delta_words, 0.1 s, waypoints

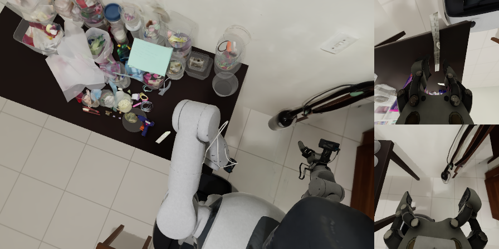R 604 959 63, 22 59 78, 96 0 -28, 121. L 121 1077 9, 0 100 1, -56 1 -83, 28. Camera 1151, 0 99 17, 100 0 0

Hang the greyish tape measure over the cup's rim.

L right 1 down 18 near 1 tipaway 0 open 1
